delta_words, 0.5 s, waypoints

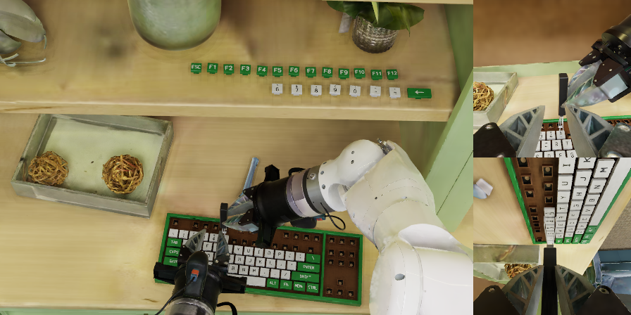R 0 1080 553, -72 68 10, -13 0 -99, 15. L -26 1066 504, 17 29 94, 98 1 -17, 23. Camera 1196, 1 85 53, 100 -2 0

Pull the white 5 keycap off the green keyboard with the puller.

R right 0 tipaway 0 close 15 L right 11 down 91 away 1 tipnear 11 cw 2 tipleft 1 close 1
